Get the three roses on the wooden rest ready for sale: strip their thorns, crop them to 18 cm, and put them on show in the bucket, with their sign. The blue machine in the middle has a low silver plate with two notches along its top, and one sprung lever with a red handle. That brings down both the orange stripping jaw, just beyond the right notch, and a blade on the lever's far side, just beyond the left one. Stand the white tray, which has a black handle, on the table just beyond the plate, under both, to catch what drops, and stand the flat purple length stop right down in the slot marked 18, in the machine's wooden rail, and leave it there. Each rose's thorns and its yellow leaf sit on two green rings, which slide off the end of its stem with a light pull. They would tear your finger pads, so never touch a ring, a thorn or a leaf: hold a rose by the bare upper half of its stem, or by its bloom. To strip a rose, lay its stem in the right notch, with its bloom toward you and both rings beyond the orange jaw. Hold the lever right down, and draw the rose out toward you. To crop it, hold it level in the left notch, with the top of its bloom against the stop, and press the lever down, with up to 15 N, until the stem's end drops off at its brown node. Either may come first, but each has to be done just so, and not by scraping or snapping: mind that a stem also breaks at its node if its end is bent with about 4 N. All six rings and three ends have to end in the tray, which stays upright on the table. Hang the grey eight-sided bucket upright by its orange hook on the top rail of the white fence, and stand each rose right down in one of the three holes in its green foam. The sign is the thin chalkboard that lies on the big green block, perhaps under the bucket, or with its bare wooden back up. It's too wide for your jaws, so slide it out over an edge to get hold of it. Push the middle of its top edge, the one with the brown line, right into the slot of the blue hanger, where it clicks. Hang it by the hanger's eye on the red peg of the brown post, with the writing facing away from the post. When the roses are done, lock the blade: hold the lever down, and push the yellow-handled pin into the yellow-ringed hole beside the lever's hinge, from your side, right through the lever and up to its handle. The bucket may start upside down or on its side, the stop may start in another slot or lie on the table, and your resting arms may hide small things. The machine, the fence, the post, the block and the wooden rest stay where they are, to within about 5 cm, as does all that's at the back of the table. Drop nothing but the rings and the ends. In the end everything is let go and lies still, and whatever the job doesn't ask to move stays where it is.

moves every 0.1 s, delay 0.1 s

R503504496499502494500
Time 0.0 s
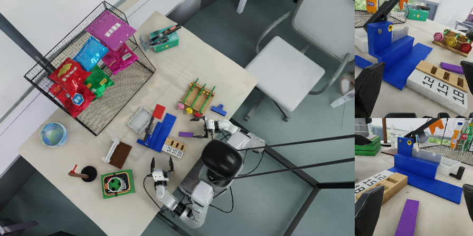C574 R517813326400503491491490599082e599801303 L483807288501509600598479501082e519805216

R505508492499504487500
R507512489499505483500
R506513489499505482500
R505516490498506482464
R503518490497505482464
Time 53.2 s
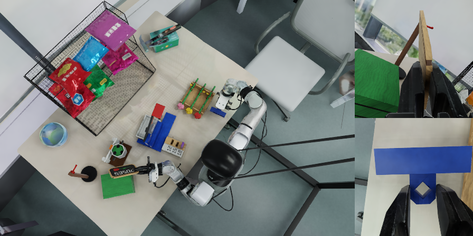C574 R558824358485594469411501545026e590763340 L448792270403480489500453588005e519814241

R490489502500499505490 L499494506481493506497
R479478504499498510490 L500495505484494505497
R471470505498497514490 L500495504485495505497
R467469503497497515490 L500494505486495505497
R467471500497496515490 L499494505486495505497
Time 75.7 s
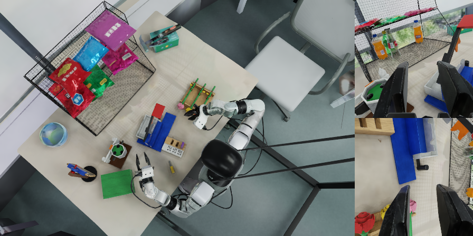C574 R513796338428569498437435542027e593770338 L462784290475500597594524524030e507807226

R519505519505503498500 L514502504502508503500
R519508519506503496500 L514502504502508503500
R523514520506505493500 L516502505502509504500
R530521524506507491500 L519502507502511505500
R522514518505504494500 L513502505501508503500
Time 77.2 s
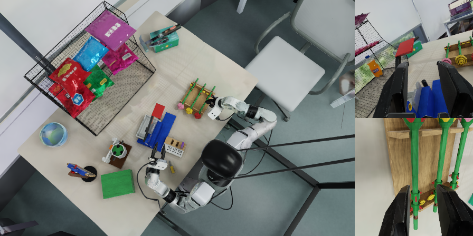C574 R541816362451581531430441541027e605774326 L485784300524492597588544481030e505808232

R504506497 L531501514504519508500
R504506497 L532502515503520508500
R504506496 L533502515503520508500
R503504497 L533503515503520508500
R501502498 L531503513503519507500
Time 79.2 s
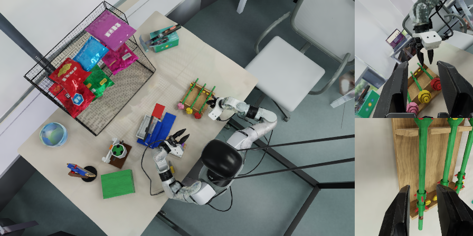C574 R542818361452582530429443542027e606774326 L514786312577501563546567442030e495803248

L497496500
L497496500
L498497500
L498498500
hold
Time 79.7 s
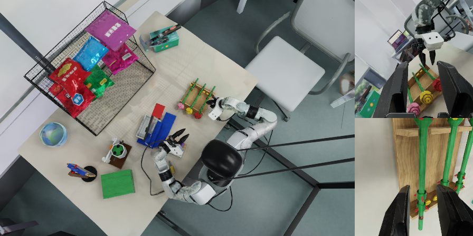C574 R542818361452582530429443542027e606774326 L514785312577499564548567443030e495803248

hold
hold
hold
R494507500
R488514501500501500500
R486519504
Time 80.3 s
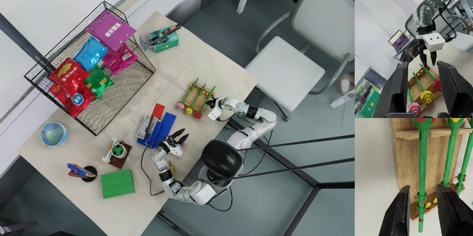C574 R539819361450582529430442542027e604775327 L513785312577499564548567443030e495803248

R490522507
R495519506
R498513505
R500508504
R499504504
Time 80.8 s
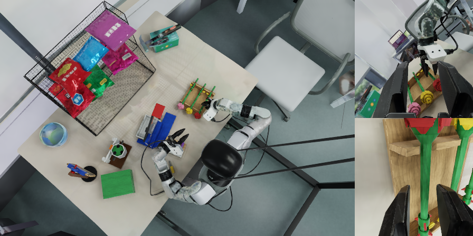C574 R536826362452583529430444543027e601777330 L513785312577499564548567443030e495803248

R499501503502500500473
R498500502501500500473
R499500502501500500486
R501501500500500499492
R501501500500500499492
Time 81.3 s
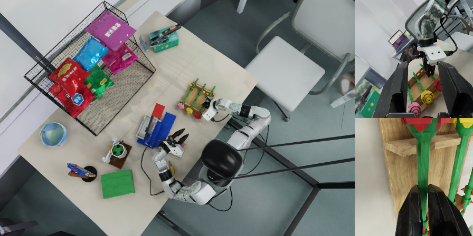C574 R536826363451582530430443543009e600777331 L513785312577499564548567443030e495803248

R501501500500500499492
R501491500
R500481500
R497464496498499503492
R492451492496497508492
R487453484493494514492
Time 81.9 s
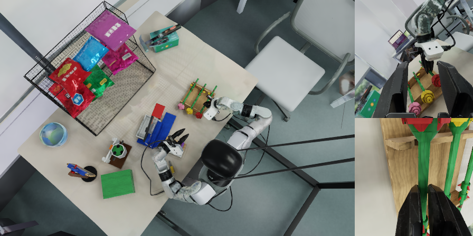C574 R537819361452584527429445545009e602776330 L513785312577499564548567443030e495803248

R484459479491491517492
R484466474489491518492
R484467473489490518492
R484468471488490518492
R484468470488490518492
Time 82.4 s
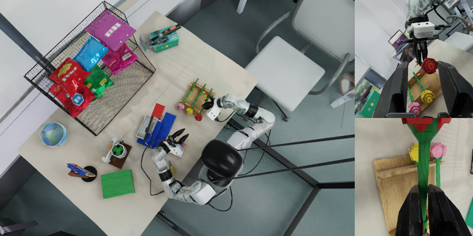C574 R532805351432573508438437547009e604778327 L513785312577499564548567443030e495803248

R483467469488490518492
R482467469488490518492
R481468468488490518492
R481470468487490517492
R482473469487490517492
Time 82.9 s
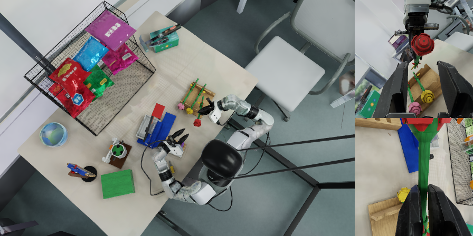C574 R524793339417554486447432550009e603781326 L513785312577499564548567443030e495803248

R483477470486490517492
R489485480490493512492
R490488482490493512492
R490490482490493513492
R492491486491494511492
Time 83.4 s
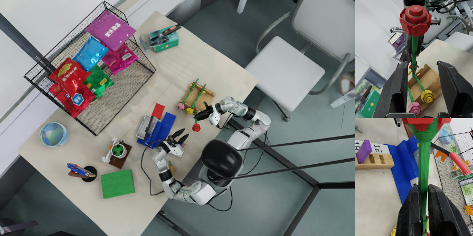C574 R519787330411534470455430556009e601786326 L513785312577499564548567443030e495803248

R493495487490493511492
R493496487489492513492
R495496489491494511492
R496499491492493510492
R497500492492493511492
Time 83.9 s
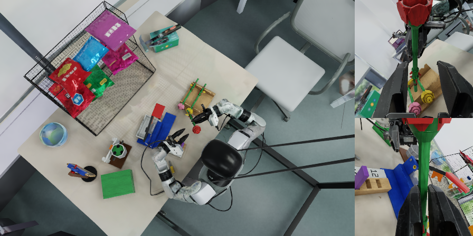C574 R517786326410517460460431560009e597793324 L513785312577499564548567443030e495803248

R497501493491493511492
R498503493492493510492
R498503494492493510492
R498502494491493512492
R499500496493495509492
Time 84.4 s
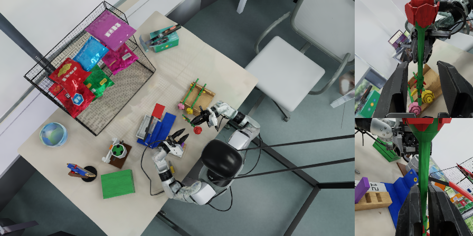C574 R516789324413499451464433565009e593798322 L513785312577499564548567443030e495803248

R500497497496497506492
R501495498498498503492
R500494498498499503492
R500494498498499503492
R500493498499499503492
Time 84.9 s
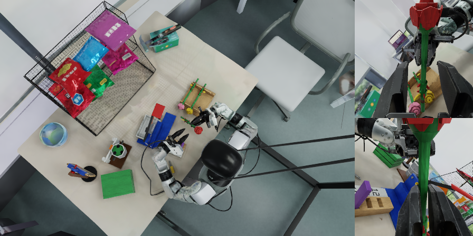C574 R516790324414495449464434566009e591800322 L513785312577499564548567443030e495803248

R500494498
R500496499
R500498499
hold
hold
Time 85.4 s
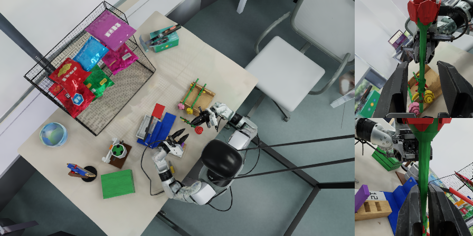C574 R516788324414493449466434566009e590800322 L513785312577499564548567443030e496804248

hold
L507500505
L514500510
L519501514499499501500
L519501513
L513502509
L511502508499500502500
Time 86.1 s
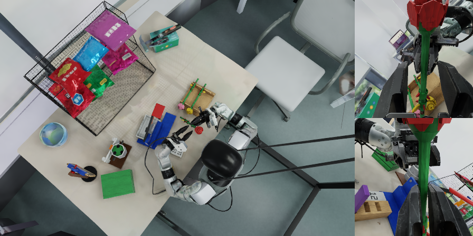C574 R516788324414493449466434566009e590800322 L519785317576499565549567444030e497804251

L510501507
L510501507
L510501506499499501500
L508501505
L508501504
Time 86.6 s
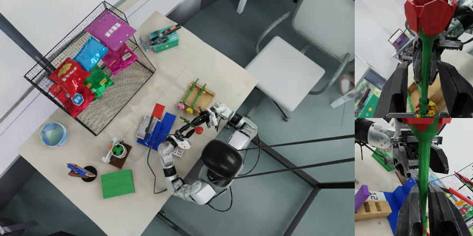C574 R516788324414493449466434566009e590800322 L522784319575500566548567444030e498804252

L507502504
L506502504
L505501503
L504501502499500501470
L502502501499500501470
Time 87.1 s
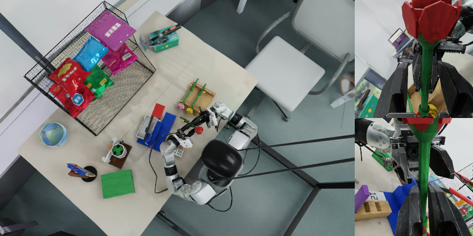C574 R516788324414493449466434566009e590800322 L524785321575501566549567444017e498805253

L502501500499501501484
L502501500500500500492
L502501500500500500492
L502501500500500500493
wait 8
R500500500500500500518
R500500500500500500518
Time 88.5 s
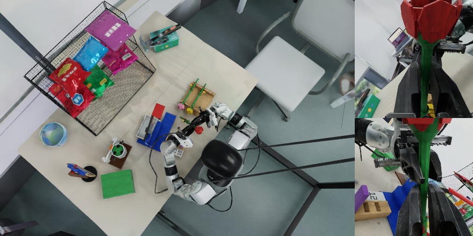C574 R516788324414493449466433566012e590800322 L524785321575501566548567443009e498805253

R500500500500500500514
hold
hold
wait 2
R512501508
R525502516
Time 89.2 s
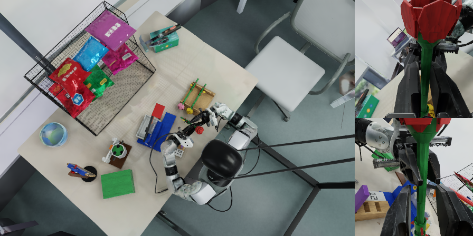C574 R516788323415493448465433566025e591799322 L525785321575502566548567443009e498805253

R526498527497503498500
R519492532495505497500
R501486533493508494500
R487482533490511492500
R481482529490511492500
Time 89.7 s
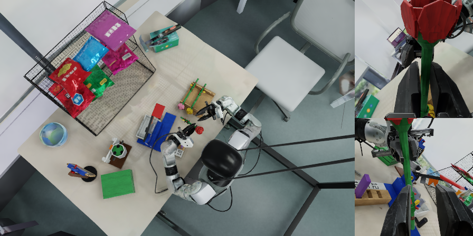C574 R521786335411497454465441572025e594794326 L525785321575501566548567443009e498805253

R475483526490512492500
R471484526489513491500
R475488521491510492500
R472493516489511491484
R466495514488513490484
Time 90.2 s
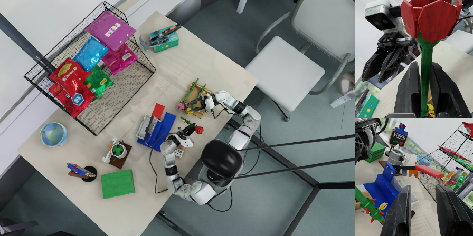C574 R510780345405503468470455584019e591788333 L525785321575501566548567443009e498805253

R473497510491511491490
R477498508489512491500 L497505500499499508492
R478495507488514490500 L494509499498498515492
R473491505486515489500 L492512499498498521492
R472494506486516487500 L492514499497498522492
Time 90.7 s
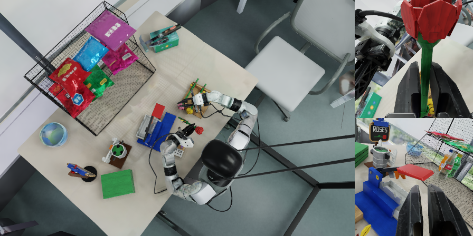C574 R497777347402512484481473595009e584783339 L523787321573512567540572444009e496803253

R468502505485516487500 L492514500497498522492
R464510504486515486500 L492515500497498521492
R473513503489511489500 L494511500498498515492
R473517505491511489500 L494510500498498514492
R469515505491512490500 L494509500498498514492
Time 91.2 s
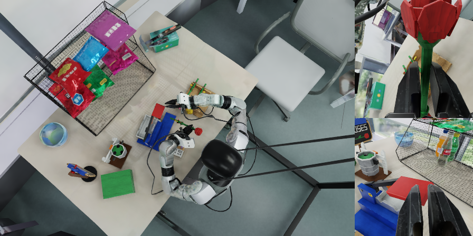C574 R484779347404526498495492600009e570781344 L521792321566532568521579443009e492800252

R465513502491511491500 L493510500498498515492
R480512505494508493500 L491513500498498517492
R493507507498505496500 L488515500497497520492
R499499507 L484519500497497523492
R499495504 L482521500497497523492
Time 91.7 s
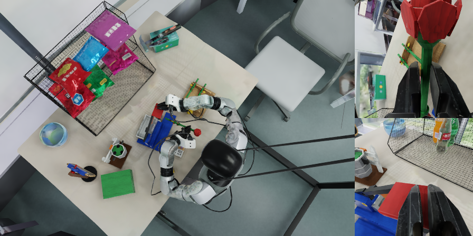C574 R475784346406535503504500600009e560781344 L517797320554549569501581441009e490798251

R499493504 L481523500498497522492
R499493504 L482522500498498519492
R499494503 L484518500499498516492
R499495503 L486515501499498513492
R499496502 L486512501499497510492
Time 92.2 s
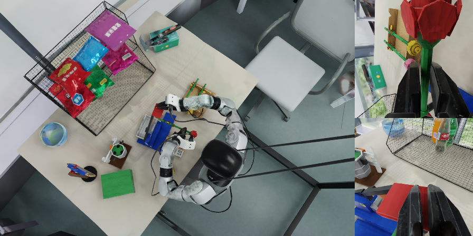C574 R475783347406535504504499600009e560781344 L512806320538562569482577439009e488796250

L488510501499498508492
L488509500499498507492
L490509500499498507492
L489508500499498507492
L490508500499498506492
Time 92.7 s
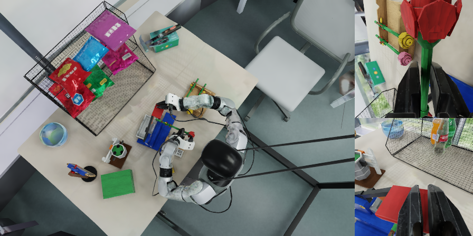C574 R475782347406534505505500600009e560781344 L509810320530566568475575439009e488796250

L491506500499498505492
L493503501499498503492
L494502500
L494501500
L495501500
